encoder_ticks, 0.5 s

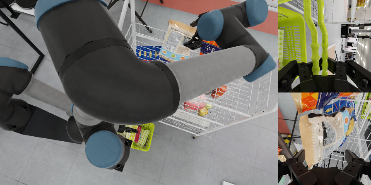R joints -223 -76 100 -102 -59 41, 553 -411 1083, 22 49 -84, -97 2 -25, 85. L joints -268 58 25 -241 -85 -92, 171 -294 318, 11 -93 -35, 5 -35 93, 0. Camera 24 -364 1710, 31 11 -94, 32 -95 0
-493,1179,3190,884,1378,2512,85,-1005,2704,2328,-697,1079,999,0

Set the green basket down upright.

-473,1210,3159,871,1384,2534,85,-1005,2704,2329,-697,1080,1000,0
